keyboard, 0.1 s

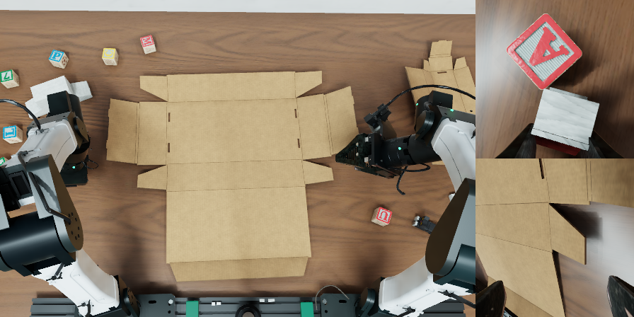R 262 803 265, -63 77 8, 77 63 -5, 69. L -369 879 252, -41 91 -10, -20 2 98, 31. Camera 903, 2 95 32, 100 -2 0

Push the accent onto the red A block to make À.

L> a1 s3 e3 x4
